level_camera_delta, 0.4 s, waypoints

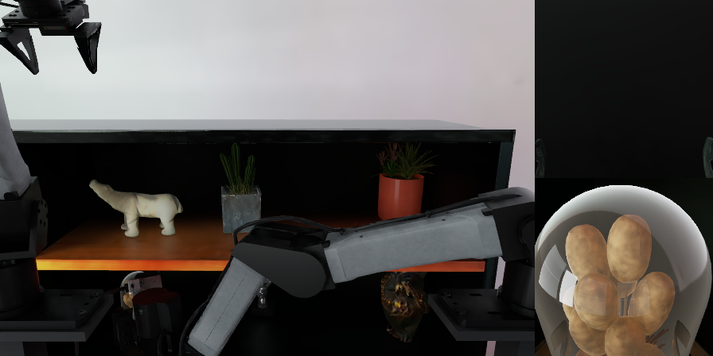R -262 432 707, -49 6 87, 87 0 49, 66. L -351 -42 687, 1 89 46, 100 0 -1, 98. Camera 494, 0 22 98, 100 0 0

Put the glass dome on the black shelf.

R506517501499500496459 L500500500
